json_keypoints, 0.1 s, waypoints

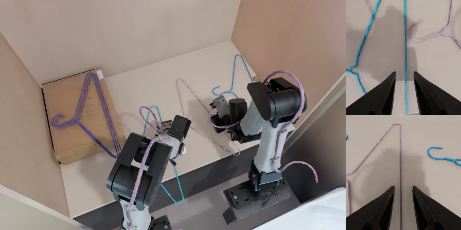R 335 -223 14, 74 11 -66, 15 -99 1, 35. L 265 12 30, 39 -5 -92, -12 -99 1, 35. Camera -110 143 945, 47 -19 -86, -37 -93 0
{"right": {"points": [245.7, -235.2, 93.2, 330.5, -195.3, 13.3, 338.7, -249.9, 13.9]}, "left": {"points": [218.0, 18.0, 140.2, 261.1, -15.7, 29.9, 267.9, 38.9, 29.6]}}

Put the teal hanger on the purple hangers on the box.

{"right": {"points": [246.9, -233.1, 89.1, 331.0, -190.7, 9.9, 340.0, -244.3, 9.5]}, "left": {"points": [218.4, 17.4, 130.8, 264.2, -14.5, 21.1, 270.0, 39.6, 21.3]}}
